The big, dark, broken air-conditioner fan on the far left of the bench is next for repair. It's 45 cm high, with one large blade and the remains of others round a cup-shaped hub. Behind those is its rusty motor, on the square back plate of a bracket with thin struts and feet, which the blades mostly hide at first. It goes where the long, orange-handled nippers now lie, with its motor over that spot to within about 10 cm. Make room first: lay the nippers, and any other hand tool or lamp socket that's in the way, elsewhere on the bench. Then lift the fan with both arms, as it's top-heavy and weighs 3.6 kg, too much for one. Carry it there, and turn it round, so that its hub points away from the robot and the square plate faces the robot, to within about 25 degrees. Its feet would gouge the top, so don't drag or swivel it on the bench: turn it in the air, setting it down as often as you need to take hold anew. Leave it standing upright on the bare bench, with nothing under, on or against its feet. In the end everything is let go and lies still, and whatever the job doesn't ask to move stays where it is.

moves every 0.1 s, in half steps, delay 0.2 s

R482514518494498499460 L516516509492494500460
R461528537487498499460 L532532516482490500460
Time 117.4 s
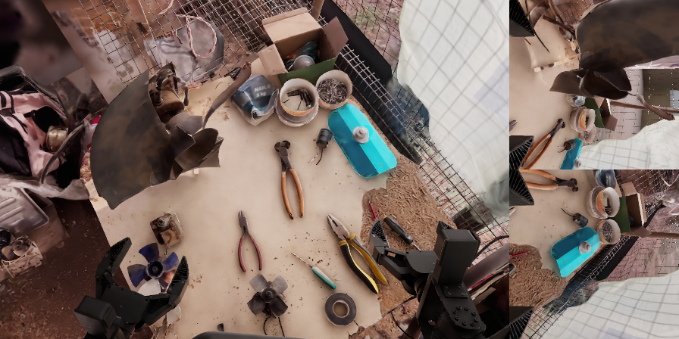C568 R572677299505556582600498495108e580664175 L457678291531527591595498468108e418627157

R448524550488496501460 L542528522481488498460e484550530
R463508537494496501467e506514566 L528510514492492500460e460532531
R467510536494496501483e514506563 L536512513490496500475
R466530540487498497491 L536530517482490500485
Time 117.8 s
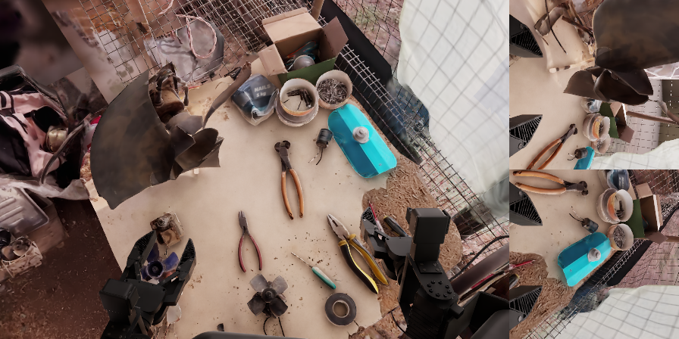C568 R565682305504563577600497497068e575670190 L461684293524537590597495476066e418633160

R448528550487496499500 L544526523483488498494e512576546
R463512535494496501500e494504557 L528510516491494498500e483550543
R466514532492496500500e503498553 L532512517489496498500
R463528539487498497500 L535528519482490500500
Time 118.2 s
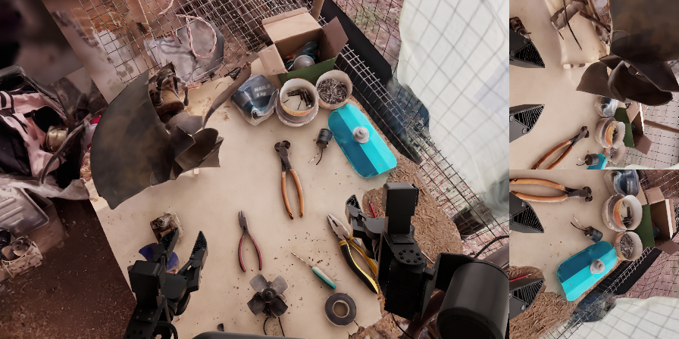C568 R558687312504569572600496499056e571673204 L468690296518548586598493484046e419644167

R445528549486496501500 L544524525483488498500e548578559
R464516530492496502500e504492546 L529510518491492498500e509548549
R468516532492496500500e512490545 L529514518490494500500
R463528539487496497500 L534530517482490502500
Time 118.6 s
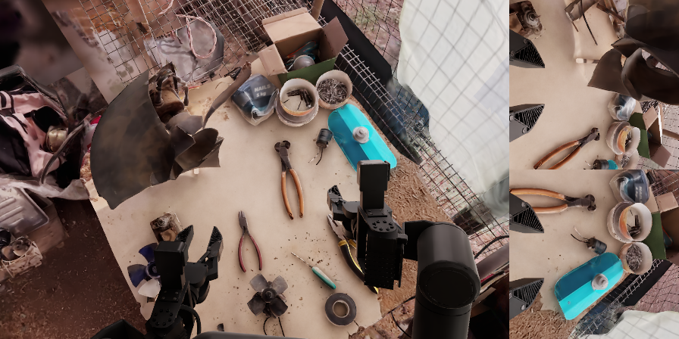C568 R550692319503575566600495500056e568673216 L474696299512558581599491492046e426656176

R447530548485496499500 L544528525481488498500e574554559
R468514530491496498500 L529516518491492498500e524532546
R468516530491496498500e520480545 L525516519492492500500
R461526539489498498500e523474556 L532532516482490502500
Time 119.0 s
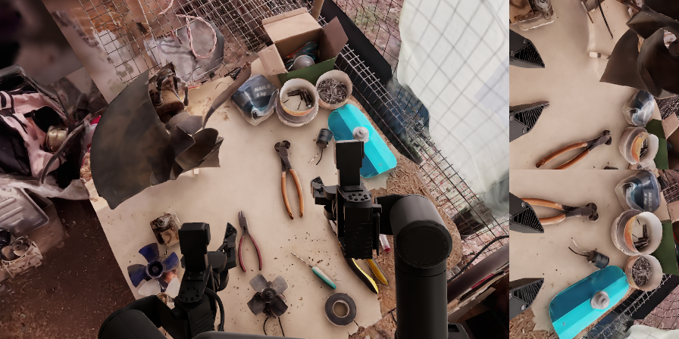C568 R543697326503580560600494503056e567670227 L480701302506567574600491500046e436665186

R456532544487496495500 L544532523479488498500e526540589
R470516529491496498500 L523516520490494500500
R468514530492498500500e504474548 L523518520490494502500
R461526539487498499500e503462563 L532532516482488502500
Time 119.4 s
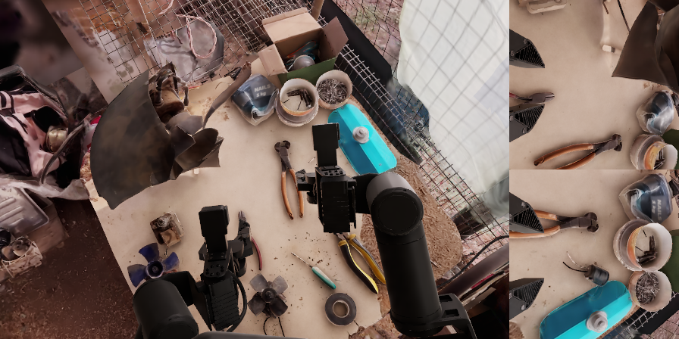C568 R535703332503585553600493505056e567666237 L486707304501575566599492508046e442671198

R460528542487496497500 L540530524484488500500e512520581
R472514531493496497500 L527518519490494500500e499512560
R475510526493498497500 L510506510
R477512526491498498500e505464544
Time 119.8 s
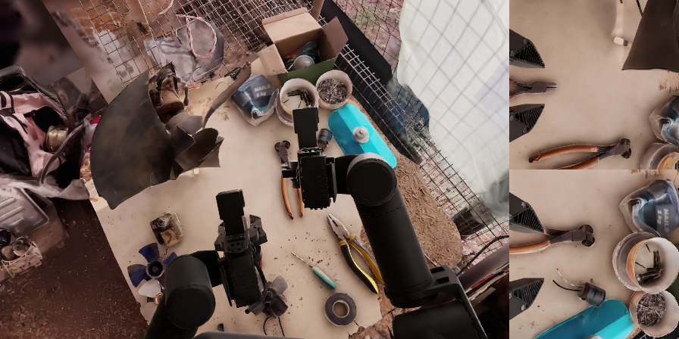C568 R528708339502589546600494508056e566660248 L492713307496582557598494516046e443674209

R475510524494498499500e511462543 Le473502518
R495508522497498497500 Le466502522
R489508515496498499500
R490506512
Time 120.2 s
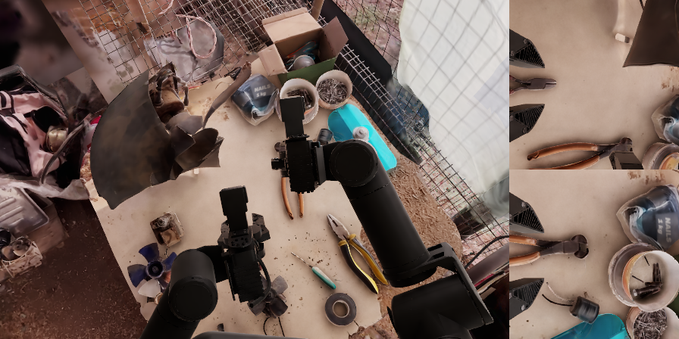C568 R523711343502591542599494509056e565654255 L493713308496583556598494516046e441675214

R488504511e509474523
R492504510498500498500e513472524 Le468500521
R501504512497498495500 Le464500524
R494504511
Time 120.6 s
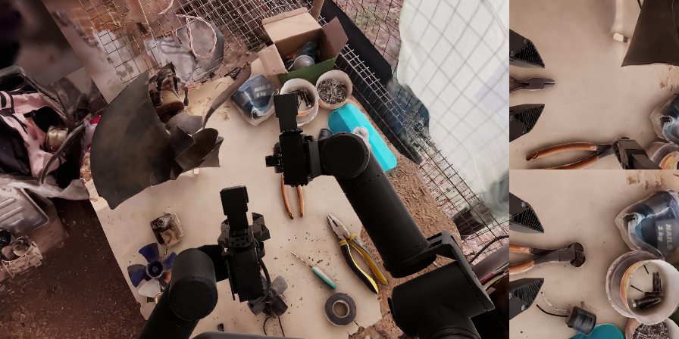C568 R521712345501592540599494510056e565651259 L493713308496583556598494516046e440675215

R493502508
R497502503e508486510
Re510488508 Le484500512
R507498503 Le484500510
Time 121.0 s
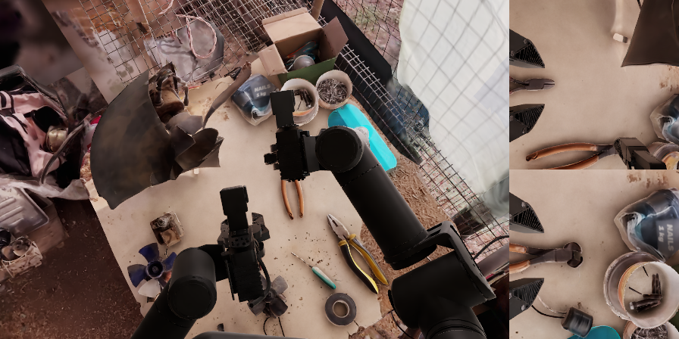C568 R520713347502592538599494510056e565648262 L493713308496582556599494516046e437675217

R503498503
hold
hold
hold
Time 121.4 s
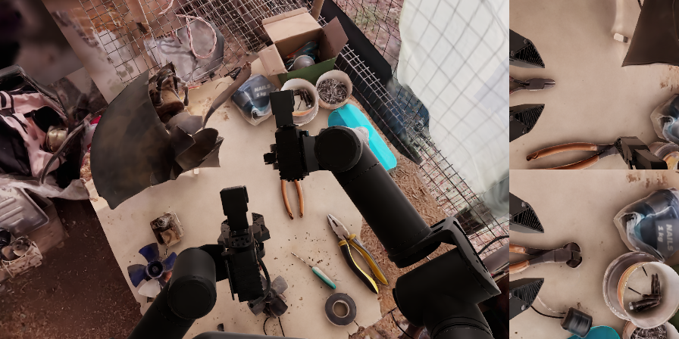C568 R520713347503592539599493510056e566647262 L493713308496583556599494516046e435675218

hold
hold
hold
hold
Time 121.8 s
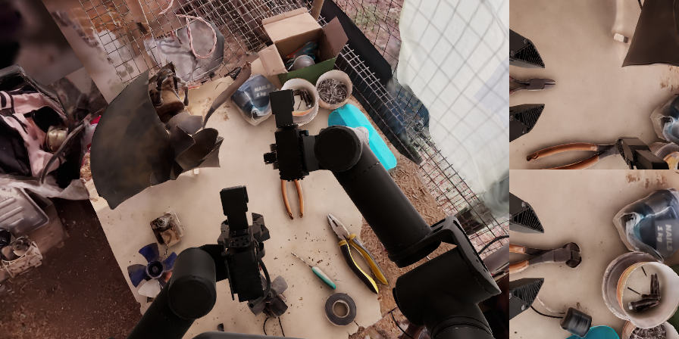C568 R520713347503592539599493510056e566646262 L493713308496583556599494516046e435675219

R504522499495498503500 L501520506496500501500
R506538499493496504500 L500538510495498503500
R512536499494498501500 L500536510495498503500
R506530499495498503500 L500528508495498503500
R504526499e506484511 L501522506e493500522
R504520501496498501500e506484511 L501518504496498501500e487500523
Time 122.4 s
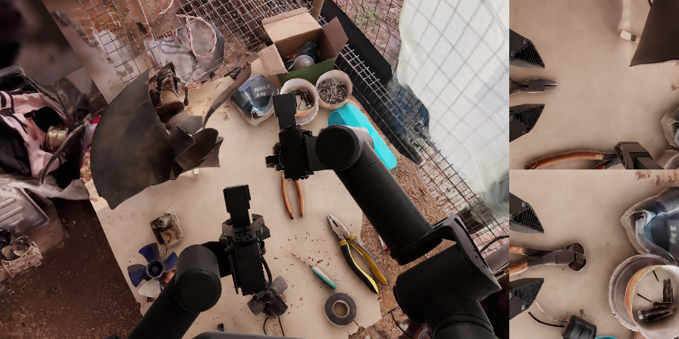C568 R520719347499594535599497512056e566645263 L492720310493584553598497517046e436675221

R509514502 L500514502
R507510503 L500510502
R500512498498500500500 L500512500498500502500
R500514500 L500514500
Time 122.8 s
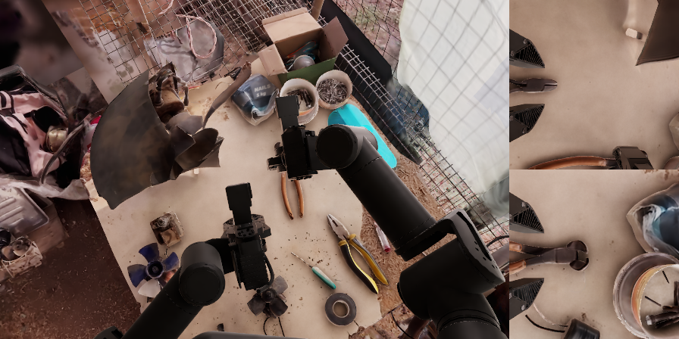C568 R521723347497595533599498513056e566643265 L493723310492586551598498518046e435675224

R500514502498498500500e502486510 L502514502496500501500e493498516
R500512500e504484509 L502512500e492498518
R509504502 L498504502
R504502501
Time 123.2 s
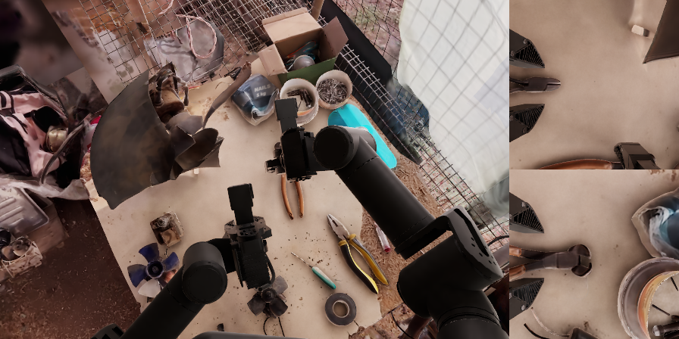C568 R520726347496595531599500514056e566642266 L493726310491587549598499519046e435675225

hold
hold
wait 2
R500500500498500502460 L500500502500498500460
R500500500498500502460 L500500502500498500460
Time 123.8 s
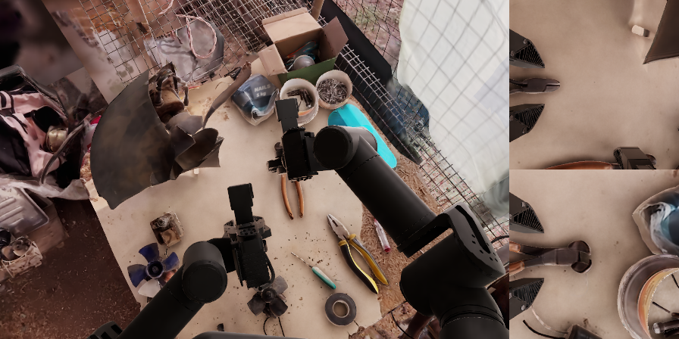C568 R521726347496595531599499514056e566641266 L493726310491587549598500518046e434675226

R502500500500500500460 L500500500500500500465
R502500500500500500472 L498500500500500502481
R500500500500500500473 L500500500500500500481
R500500500500500500473 L500500500500500500481
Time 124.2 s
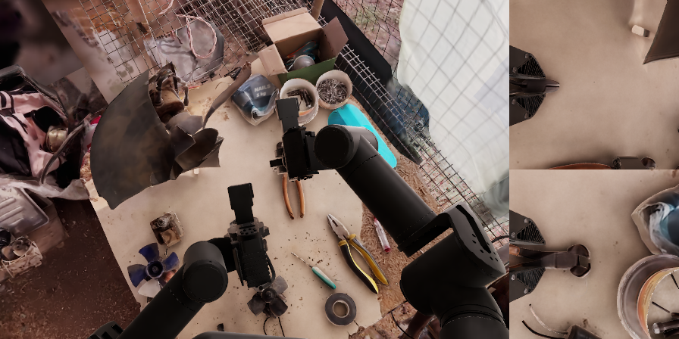C568 R521726347496595531599500514028e567641266 L493726310491587549598500519020e434675226

R500500500500500500473
R505474493 L493484495500502500490
R507448486 L488468492500506500490
R508434488500498502490 L484460493500506500490
R505434487 L484460493502506500490
R503460493 L489476498
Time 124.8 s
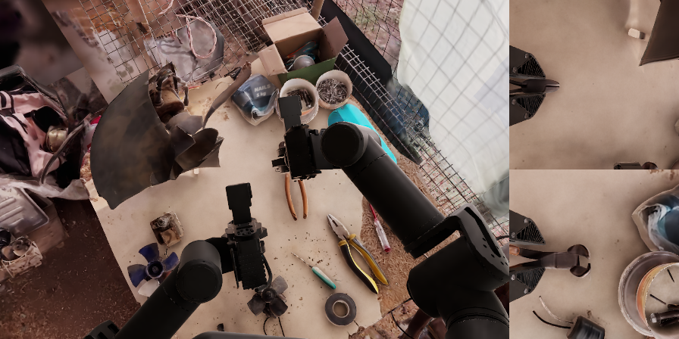C568 R522720345496595530599499515028e569641265 L491722309492587549599500516020e432675226

R498486500 L496492499
hold
hold
hold
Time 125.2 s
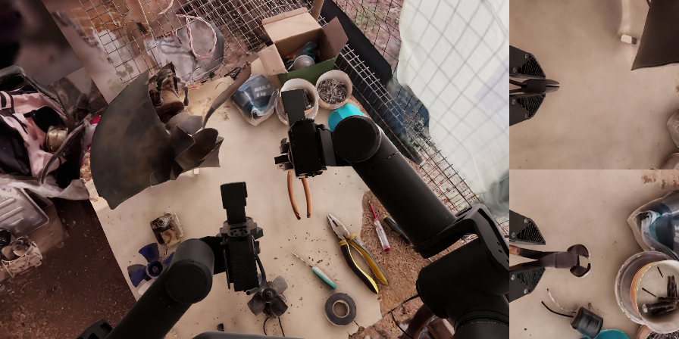C568 R523714343496595530599500515028e574641264 L490718308493586550599500514020e430675225

R526498486500496500490 L493500487500506500490
R551496472 L486500472500510500490
R571498468500498500490 L483502467498512500490
R542500478 L491502477498506500490
R540500479500498500490 L489500480500506500490
R547496471500494502490 L488500472502510500490
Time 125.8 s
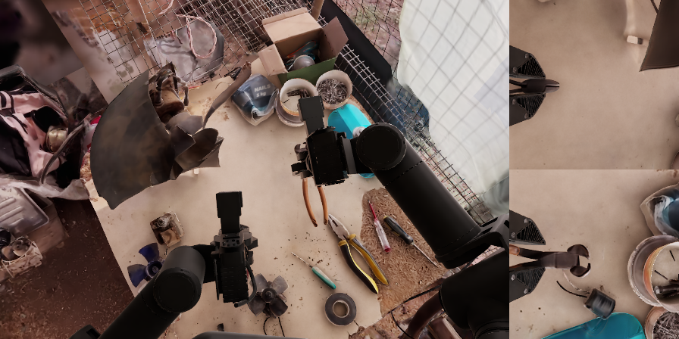C568 R533713338495595530598499518028e582642260 L488719303496587549600500508020e424673223

R567498469 L483502467500512500490
R543500480 L489502478500506500490
R538498479500498500490 L489500480500506500490e492496473
R549496471500494500490 L488500472500510500490e486492466
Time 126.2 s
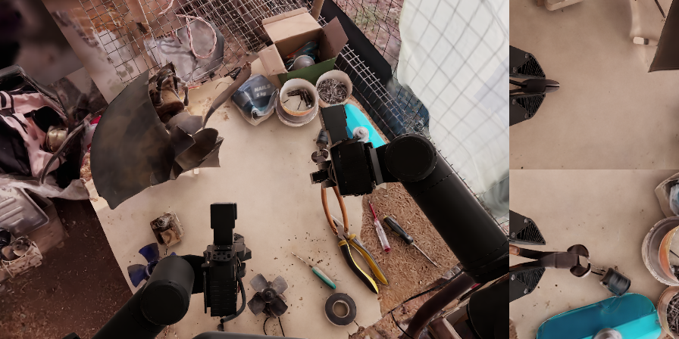C568 R543713333494595530598500520028e591642254 L485719298499587550600500501020e419672219

R571498468 L483502467500510500490
R543498480 L487502480500506500490
R541500483500496500490 L489502480500508500490
R553498478500494502490 L488500474500510500490e479486472
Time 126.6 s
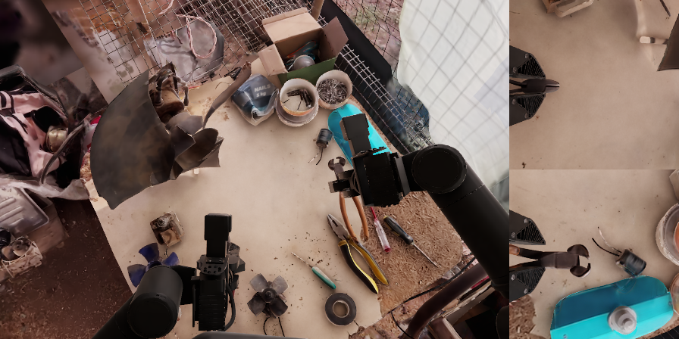C568 R553712328494595530598499522028e599641248 L483719293502587550600500495020e415670214

R577498477502498498490 L483504467500512500490e478484466
R544498486 L489502480
R544500495500498500490 L489506488
R557500498500494502490e532468485 L494510493500502500490
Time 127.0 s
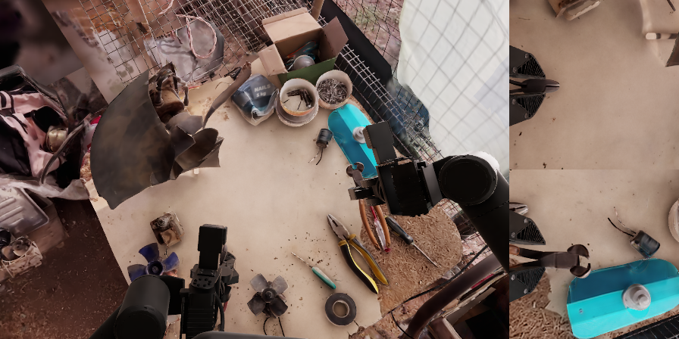C568 R563712324493595530597499525028e606638243 L481719288507587550599499488020e411667210

R582498500e538460479 L495514489
R550496503502498498490 L496510493e503498485
R546498502500496500490 L499512494e509502486
R556500502500494502490 L500514500
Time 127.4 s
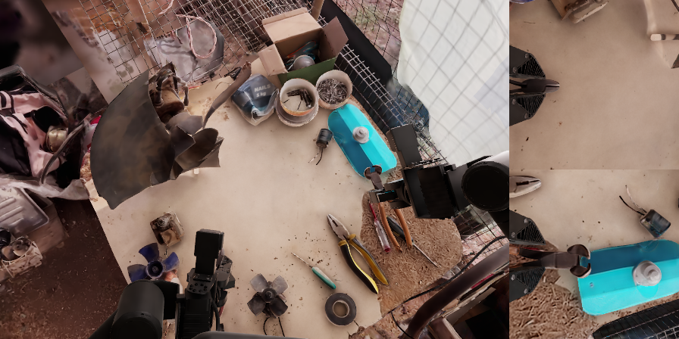C568 R575713323492595530596500528028e612633239 L479721286507587550599500487020e409666208

R582498502 L500518500
R549498501500498498490 L500512500
R548502502 L502510498
R558506504500496500490 L502512500
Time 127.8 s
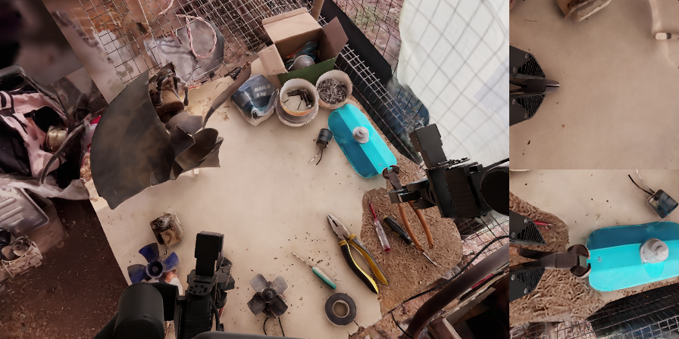C568 R586713323491595529595500531028e616629236 L479724286507587550599500487020e410666206

R575508504502496498490 L502514498
R546520506 L502508498
R522530505 L500504498e508502492
R509534504 L500504498e510502490
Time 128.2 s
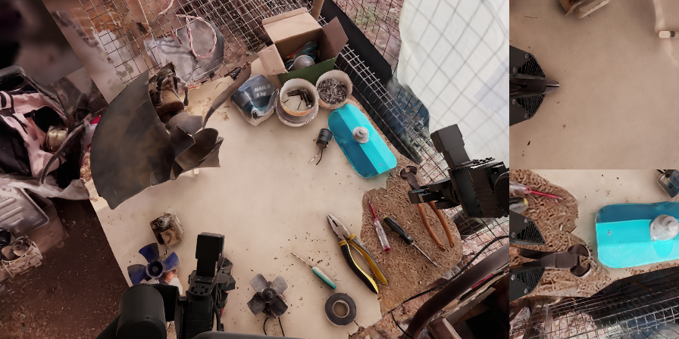C568 R597715323490595529594500534028e618626234 L479725286507586550599500487020e410666206

R507530503 L500504498
R505522503
R502518502
R500516502
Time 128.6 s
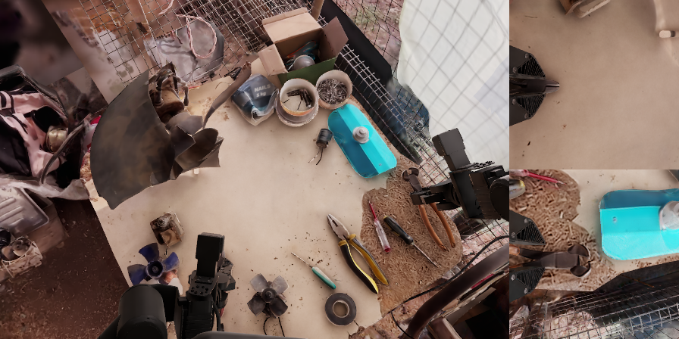C568 R600721324490595529594500534028e617627235 L479726286507586550599500487020e411666205

R500516500
R500514500
R500514502
R498512502
